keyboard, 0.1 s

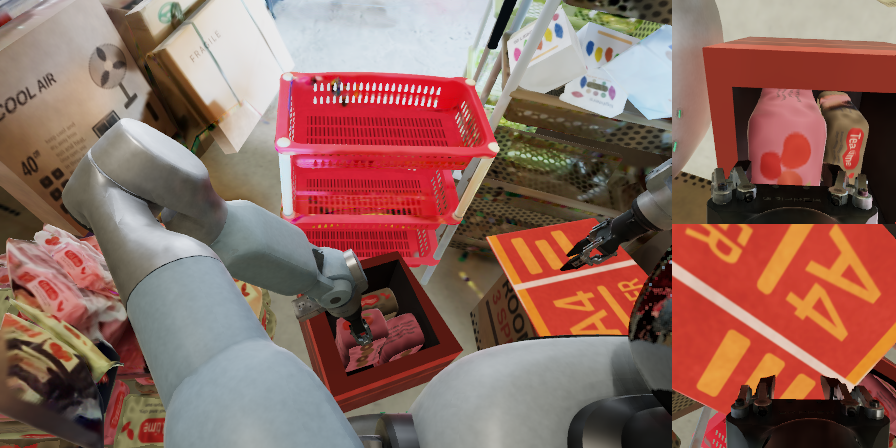R 536 706 431, -29 96 3, -61 -16 -78, 51. L 119 892 346, 33 94 6, -31 5 95, 71. Camera 1227, 5 81 58, 100 -6 0

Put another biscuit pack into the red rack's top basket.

R> a11 s1 q1 z8 L> a1 r15 x41
